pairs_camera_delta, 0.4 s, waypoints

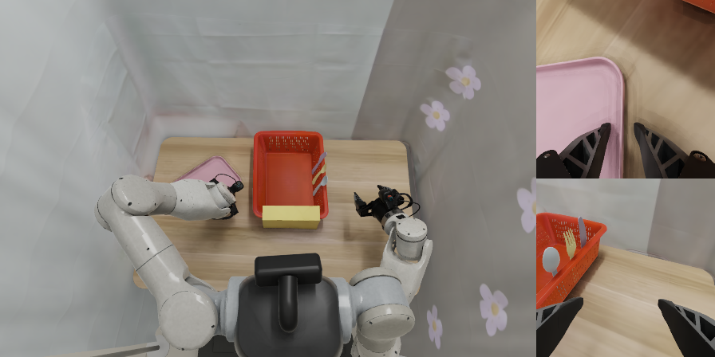R 330 47 1143, -24 -50 83, 95 -29 10, 82. L -155 63 1292, 4 0 100, 58 81 -2, 26. Camera 1228, -1 -39 -92

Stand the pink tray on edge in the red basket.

L: position x=+1 y=-1 z=+1 rotation rx=+0.1 ry=+0.1 rz=+0.1 grip=+1
